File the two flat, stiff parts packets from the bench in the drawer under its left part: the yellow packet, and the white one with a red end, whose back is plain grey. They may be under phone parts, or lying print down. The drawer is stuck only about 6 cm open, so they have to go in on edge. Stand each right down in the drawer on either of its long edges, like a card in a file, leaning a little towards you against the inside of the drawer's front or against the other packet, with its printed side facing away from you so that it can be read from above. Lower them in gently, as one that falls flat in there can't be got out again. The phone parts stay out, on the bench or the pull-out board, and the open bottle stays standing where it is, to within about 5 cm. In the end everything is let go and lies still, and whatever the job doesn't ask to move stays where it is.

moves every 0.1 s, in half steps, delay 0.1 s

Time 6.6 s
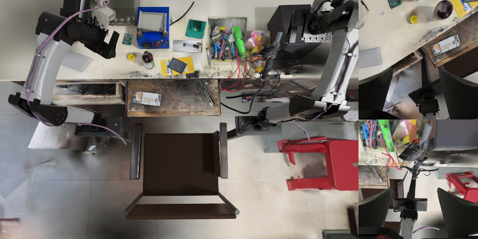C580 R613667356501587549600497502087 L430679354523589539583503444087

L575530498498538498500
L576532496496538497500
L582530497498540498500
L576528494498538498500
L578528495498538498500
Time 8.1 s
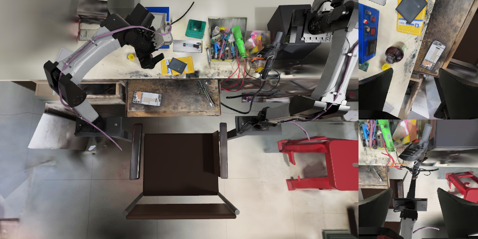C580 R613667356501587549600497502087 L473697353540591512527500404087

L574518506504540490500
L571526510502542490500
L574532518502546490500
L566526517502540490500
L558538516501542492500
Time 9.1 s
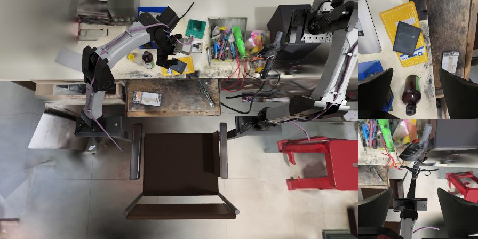C580 R613667356501587549600497502087 L493715361541591491482498402087

L540550525502538490500
L537544520502534490500
L534542518500530490500
L530538515500526490500
L523522510499518492500
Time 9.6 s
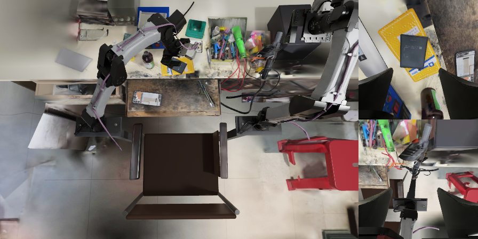C580 R613667356501587549600497502087 L498726365539590483462498407087

L517518505499512492500
L513516504499508492500
L514520502497506491500
L508526499497504493500
L505532495495504495500
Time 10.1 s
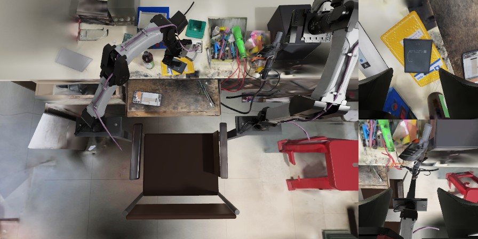C580 R613667356501587549600497502087 L500729366540590482457501410087

L501532494494504497500
L505524497495504495500
L505520497495504495500
L505518497495502495500
L505518497494502497500
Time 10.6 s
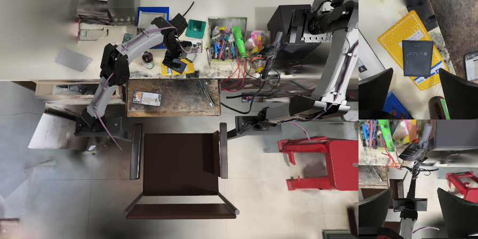C580 R613667356501587549600497502087 L500732366540590482456501410087

L503516496494502497500
L503514496494502497500
L503514496494502497500
L503514496494502497500
L503512496
L502508498
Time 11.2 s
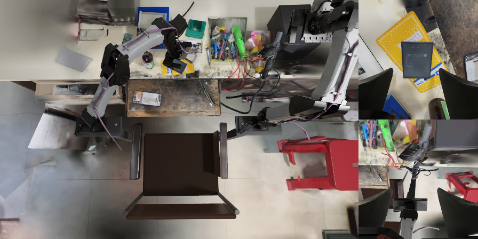C580 R613667356501587549600497502087 L501734366540589480456500410087

hold
hold
hold
hold
hold
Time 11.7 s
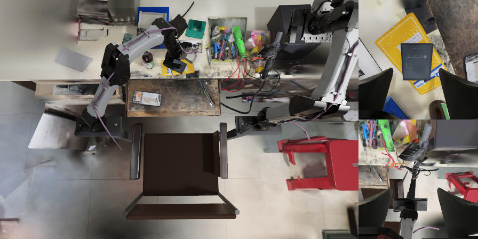C580 R613667356501587549600497502087 L501734366541589479456499410087

L500510500
L500518500
L498516498
L498516498
L502514498
L502514498
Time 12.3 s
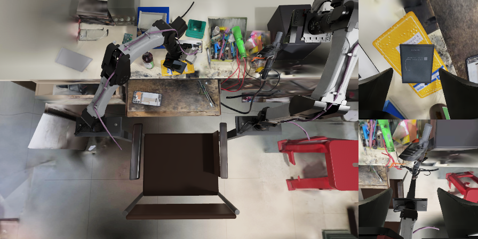C580 R613667356501587549600497502087 L501737366541589479456500410087

L501516496
L501516496
L503516496
L503510496
L501506496
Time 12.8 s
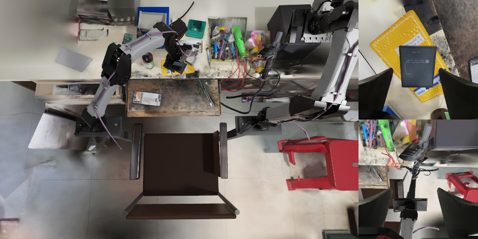C580 R613667356501587549600497502087 L501740366541589479456500410087

L501506494
L501506494
L501504494
L499504494
L501504494
L499504496
L499504496
L498504498
L496504497
L496504499
L498504500
L498504498
L498504498
L498504500
L496504499
L498504500
L498502498
L498500500
L498500500500500502463
L498500500500500500463
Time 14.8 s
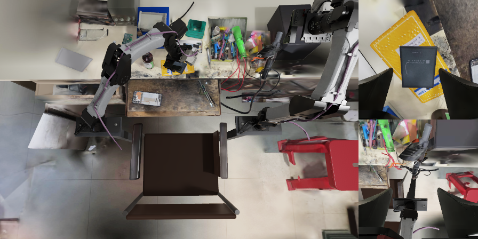C580 R613667356501587549600497502087 L502740366542589480456500410079

L498500500500500500480
L496500497500502502487
L496500497500502502487
L498500500500500500487
L500488502502500498490
L502478502505502497490
L505452505507502493490
L509426510512502490490
L512398512517500485490
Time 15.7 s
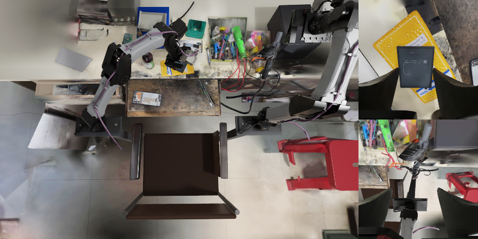C580 R613667356501587549600497502087 L502740366542589480456500410065

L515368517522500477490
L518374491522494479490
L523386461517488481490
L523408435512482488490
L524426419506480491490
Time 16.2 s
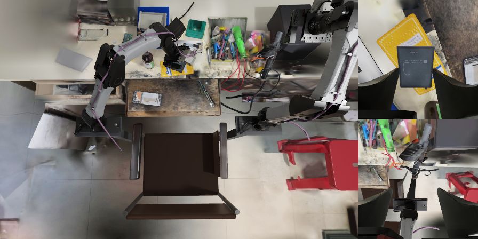C580 R613667356501587549600497502087 L500733362544589484459504409065

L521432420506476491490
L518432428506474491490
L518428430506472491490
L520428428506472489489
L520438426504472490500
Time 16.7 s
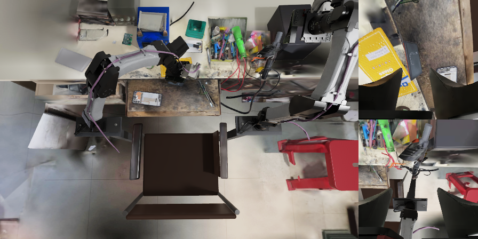C580 R613667356501587549600497502087 L501733343542590487471500404051

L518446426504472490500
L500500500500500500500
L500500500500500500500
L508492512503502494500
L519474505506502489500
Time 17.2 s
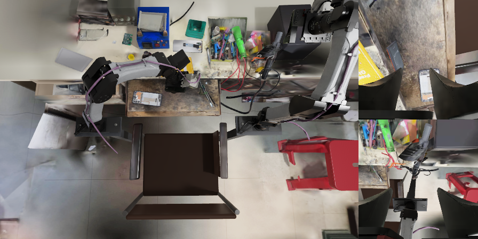C580 R613667356501587549600497502087 L498737332536592487479494402051

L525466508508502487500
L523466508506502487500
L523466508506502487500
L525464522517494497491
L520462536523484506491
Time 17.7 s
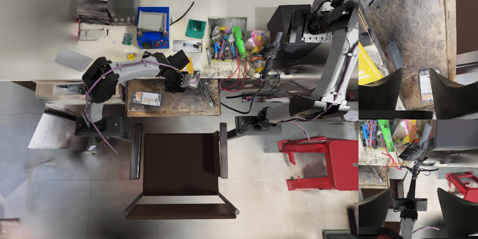C580 R613667356501587549600497502087 L498737333536592488480495402049

L522460548532478514487
L521466556535472518492
L514480559535470522488
L510484561535468524491
L509496552530474517493
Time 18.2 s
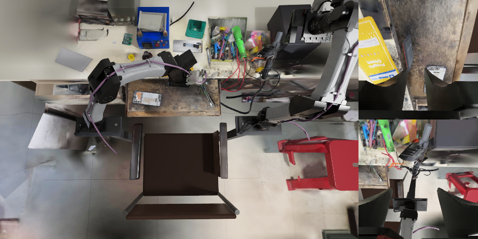C580 R613667356501587549600497502087 L501734339525597506491509401029

L511504540525480508500
L510510528517488505500
L512502522512492500500
L513500516509496497500
L516500515509498495500
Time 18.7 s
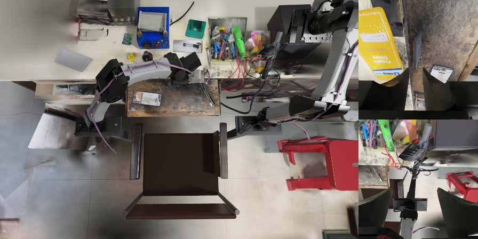C580 R613667356501587549600497502087 L500737343516597517499517402025

L514504513507498497500
L509512508
L507518507
L505514505
L503508505
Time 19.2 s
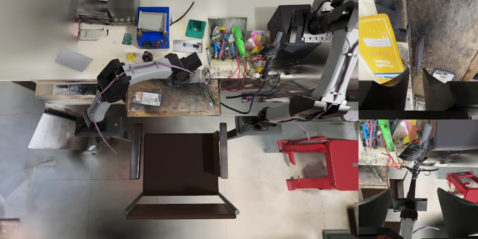C580 R613667356501587549600497502087 L502739344518597519501519402025

L501504504
L503502505
L503502505
L503502505
L503500505
L504498503
L504496501
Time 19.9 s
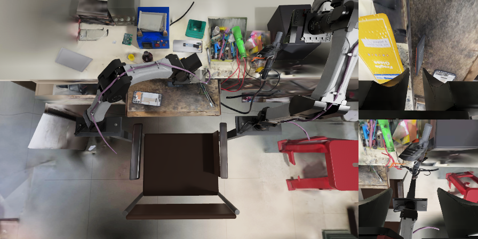C580 R613667356501587549600497502087 L502740345517597520501520402025

L504496501
L504498501
L504498503
L504498503
hold
L504496503
L504496501
L504498503500500498490
L504502503500500498490
L502510500500500498494
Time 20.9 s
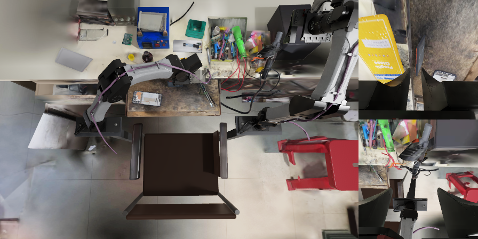C580 R613667356501587549600497502087 L502740345517596520501521402018

L500516500
L494520497
L489526494
L487530494497500506500
L483534491497500506500
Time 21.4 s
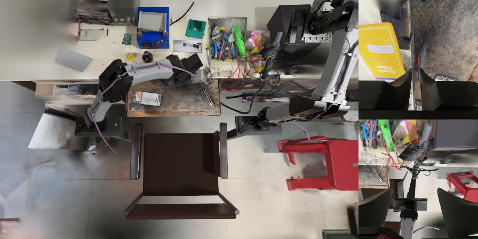C580 R613667356501587549600497502087 L504741346520595522501522402015

L481532491497500508500
L479524490497500508500
L481518491497500506500
L483514491497500506500
L483514491497500506500
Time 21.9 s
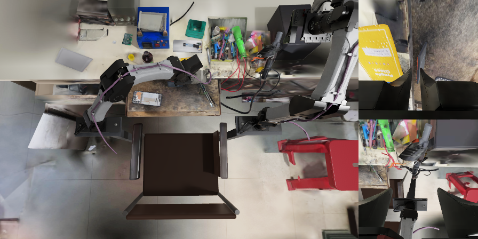C580 R613667356501587549600497502087 L504743346520596522501522402015

L483512491497500506500
L485510493
L490504496
L496502497
hold
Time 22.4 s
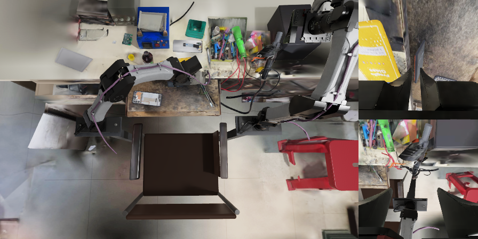C580 R613667356501587549600497502087 L503745345518596521501521402015

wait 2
L498500500500500500507
L498500500500500500507
L500506500
L502510500
L502518502
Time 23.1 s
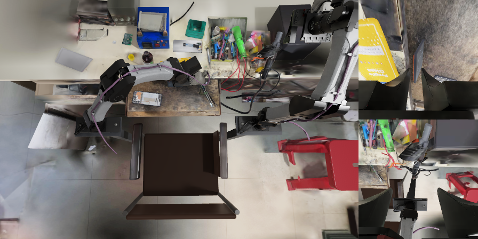C580 R613667356501587549600497502087 L502745345517596520501521402021

L504522503
L504524503
L502520500
L500520500
L502522502
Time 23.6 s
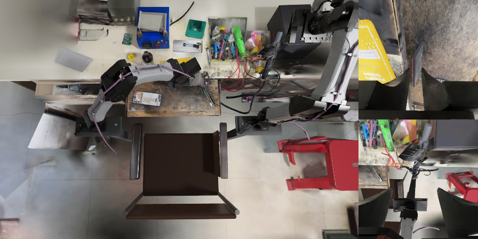C580 R613667356501587549600497502087 L502748345517596521501521402021

L504524503
L502524502
L502518502
L502512502
L502508502
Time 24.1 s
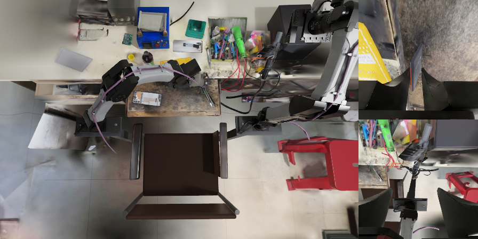C580 R613667356501587549600497502087 L502751345517596520501521402021

L502508502
L502508502
L504506503
L502506502
L500506500
